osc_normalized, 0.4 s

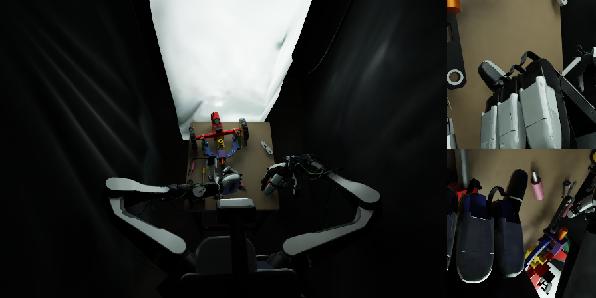R 308 -158 65, -32 94 -14, -51 -4 86, 66, tips 47 118 64, 48 28 72, 27 74 -2, 39 71 -18, 48 69 -36. L 381 25 63, 43 8 -90, 9 -100 -5, 30, tips 32 -107 65, 36 -42 72, 25 -74 9, 40 -72 -4, 57 -69 -15. Camera -100 38 1163, 49 -1 -87, 1 -100 1

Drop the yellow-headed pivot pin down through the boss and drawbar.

[0.000, 0.000, 0.000, 0.000, 0.000, 0.000, -0.48, 0.000, 0.000, 0.000, 0.000, 0.000, 0.000, 0.000, 0.000, 0.000, 0.000, 0.000, 0.000, 0.000, 0.000, 0.000, 0.103, 0.237, -0.024, 0.009, 0.188, -0.069, 0.29, 0.000, 0.000, 0.000, 0.000, 0.000, 0.000, 0.000, 0.000, 0.000, 0.000, 0.000, 0.000, 0.000, 0.000, 0.000]
